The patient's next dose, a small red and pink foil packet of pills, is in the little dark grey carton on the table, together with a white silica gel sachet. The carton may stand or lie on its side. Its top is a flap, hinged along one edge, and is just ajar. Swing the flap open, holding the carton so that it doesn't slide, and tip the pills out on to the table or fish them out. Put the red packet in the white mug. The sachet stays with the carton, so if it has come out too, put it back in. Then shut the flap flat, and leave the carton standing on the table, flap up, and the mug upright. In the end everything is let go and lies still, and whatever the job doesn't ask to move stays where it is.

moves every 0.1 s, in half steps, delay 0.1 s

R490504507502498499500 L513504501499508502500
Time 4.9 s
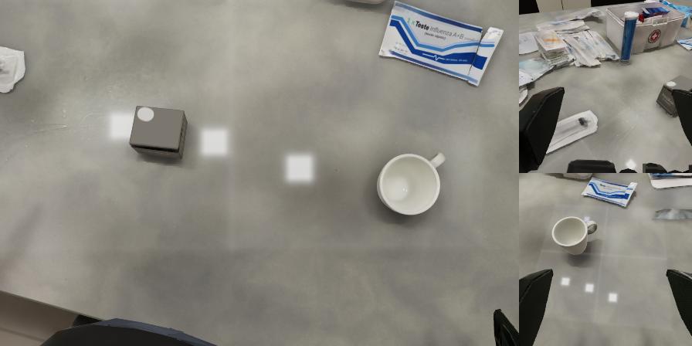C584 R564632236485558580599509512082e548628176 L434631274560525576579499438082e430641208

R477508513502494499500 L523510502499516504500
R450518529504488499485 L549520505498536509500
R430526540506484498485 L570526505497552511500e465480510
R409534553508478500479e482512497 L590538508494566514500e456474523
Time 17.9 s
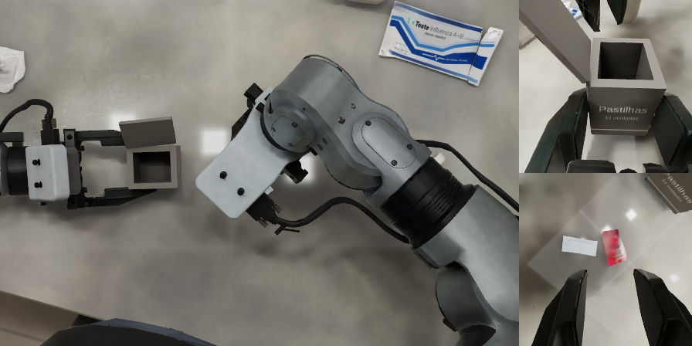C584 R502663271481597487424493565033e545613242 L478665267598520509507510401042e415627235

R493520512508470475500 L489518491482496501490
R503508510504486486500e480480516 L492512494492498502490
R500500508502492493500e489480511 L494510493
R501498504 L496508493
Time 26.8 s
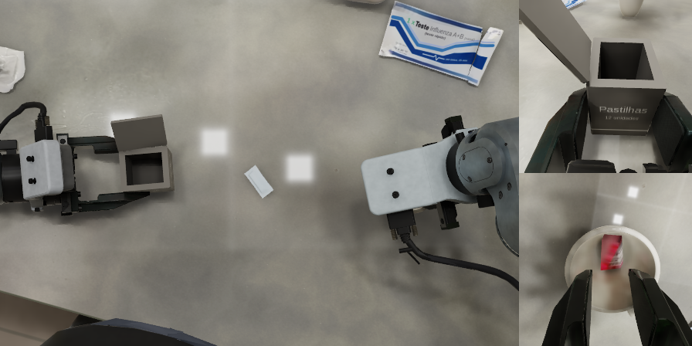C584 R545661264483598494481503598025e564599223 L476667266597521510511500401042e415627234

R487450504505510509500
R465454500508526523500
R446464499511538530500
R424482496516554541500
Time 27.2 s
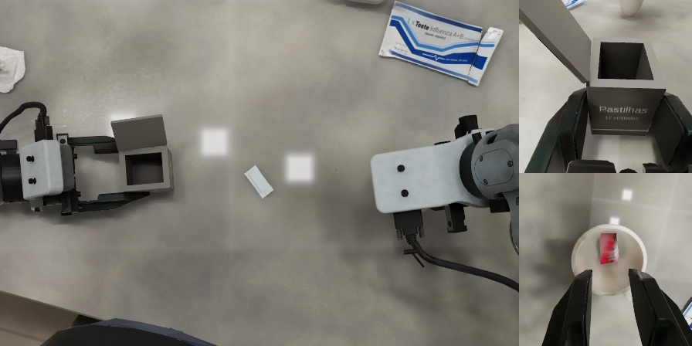C584 R543655264477597499491499600025e565596220 L476667266597521510511500401042e415627234

R413494495517564547500
R410510492518568551500
R409516494518568551500
R411530494520568550500
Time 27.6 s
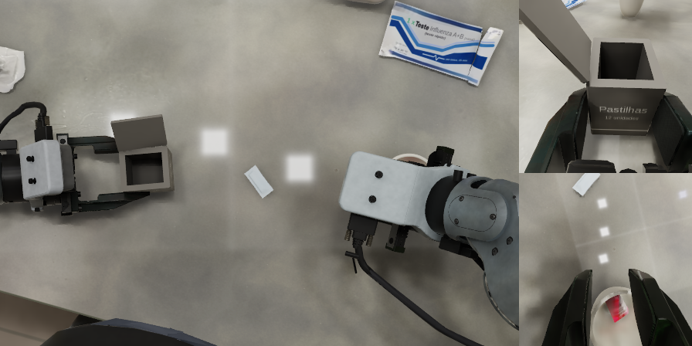C584 R529656262455587523530490595025e567598213 L476667266597521510511500401042e415627234

R413536495520568550500
R418538496520564548500
R425534500521558544500e478602467
R446526501515544531504e477586469
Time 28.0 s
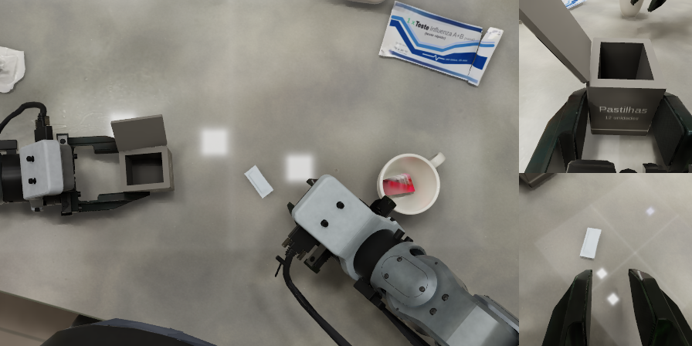C584 R514665260448568552568497573025e566609208 L476667266597521510511500401042e415627234

R469512507514530519500
R490500509510514507500
R491498498504504505500
R492498494
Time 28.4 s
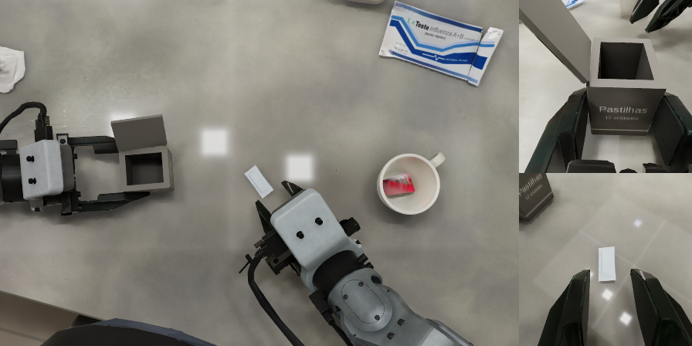C584 R509668261451559565580501560028e563620205 L476667266597521510511500401042e415627234

R492500492
R492500492
R492500492
R492498494
R493498496
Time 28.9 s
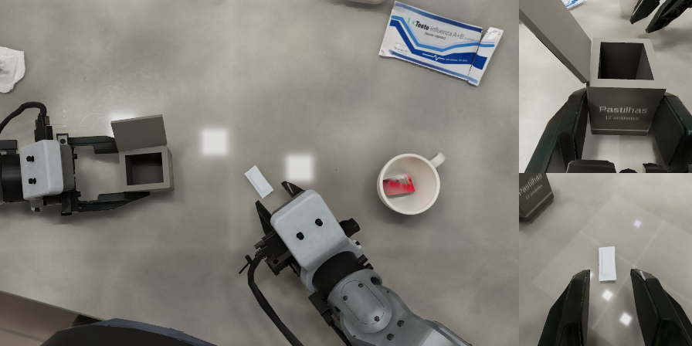C584 R509668261451558565580501560028e563620205 L476667266597521510511500401042e415627234

R495498497
hold
hold
hold
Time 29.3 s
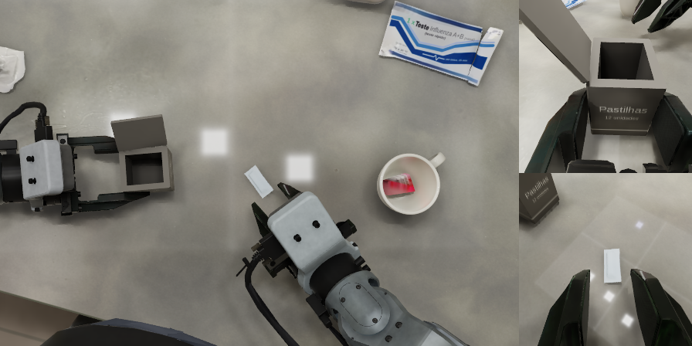C584 R508667260450558565580502560028e563620205 L476667266597521510511500401042e415627234

hold
R501508504
R500514506500502500500
R499526511
R497530513502504499500
R501530510
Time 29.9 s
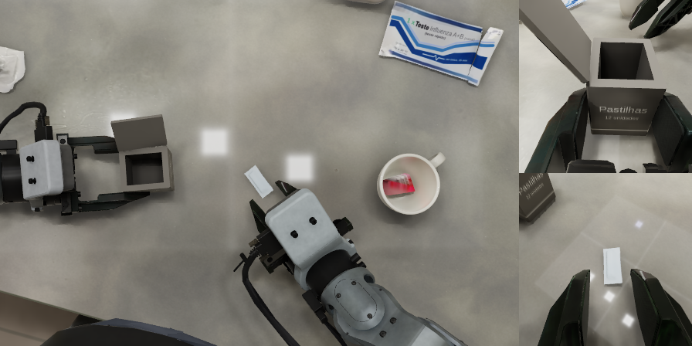C584 R507670261451558565581502559028e562622205 L476667266597521510511500401042e415627234

R504524505
R503516503
R501510502
R502510499499498498479
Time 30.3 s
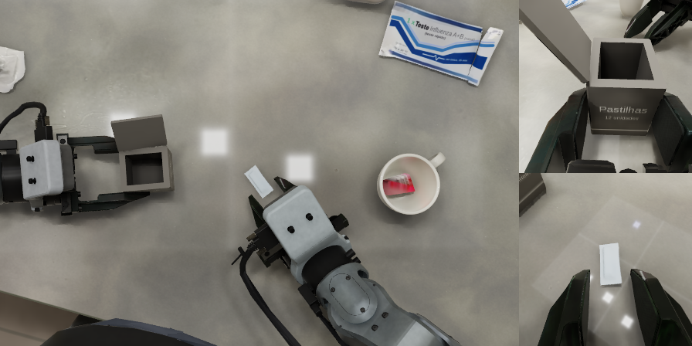C584 R507674263452557566581501558028e560625205 L476667266597521510511500401042e415627234

R503508497498498499479
R501508496496498499490
R501508496496500499493
R503508495497500497494
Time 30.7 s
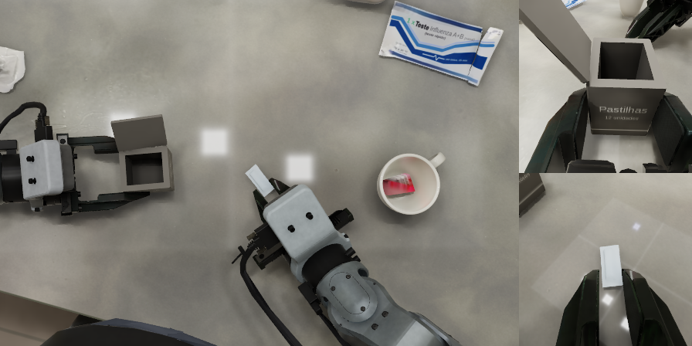C584 R507674263451556567581501558015e560625205 L476667266597521510511500401042e415627234

R503508495497500497494
R503508495
R501506496
R501506498
R501504498
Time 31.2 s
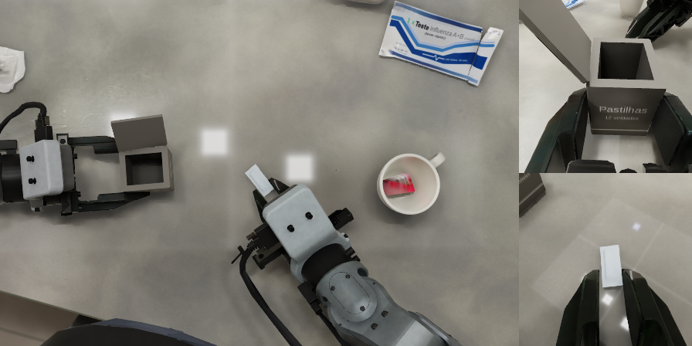C584 R507674263451557567581501558015e560625205 L476667266597521510511500401042e415627234

R501504498
R501504498
R501504498
R501504498
R501504498
R501504498
R501504498
R501504498
R501504498
R501494498
R501486498
R495464497496490495490
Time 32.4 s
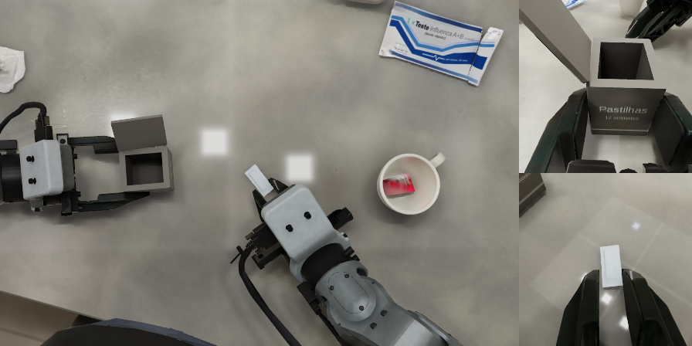C584 R507674263452558566581500559015e560624206 L476667266597521510511500401042e415627234

R488442503495482491490
R470420511493464483490
R453414511490450478490
R447426504483436467490
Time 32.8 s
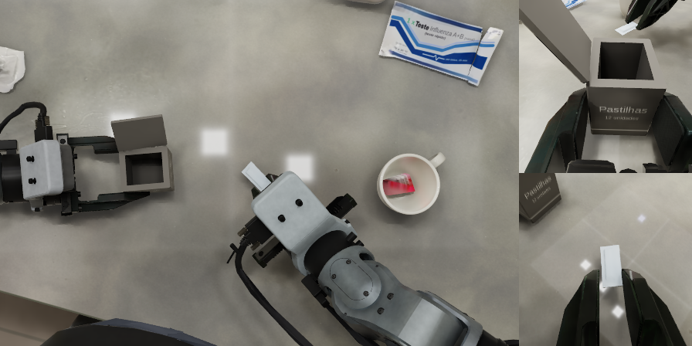C584 R505665264449566556570494571015e562618214 L476667266597521510511500401042e415627234

R446440499477428463490
R450460499474428459490
R458474506475430457490e419438604
R455488509478436460490e410446586
